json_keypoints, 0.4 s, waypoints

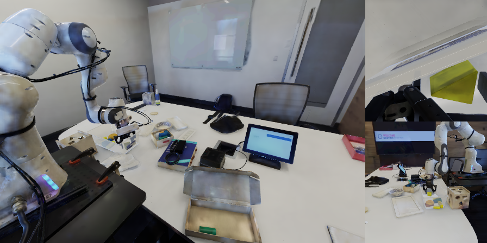R 465 163 22, 0 -2 -100, -93 38 -1, 66. Camera -49 -613 633, 76 47 -46, 51 -86 -2
{"arm": {"points": [464.8, 165.8, 141.8, 504.6, 147.2, 22.2, 425.3, 179.7, 21.5]}}

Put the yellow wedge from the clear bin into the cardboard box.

{"arm": {"points": [467.6, 169.9, 141.0, 488.5, 161.0, 21.0, 446.8, 178.5, 21.0]}}
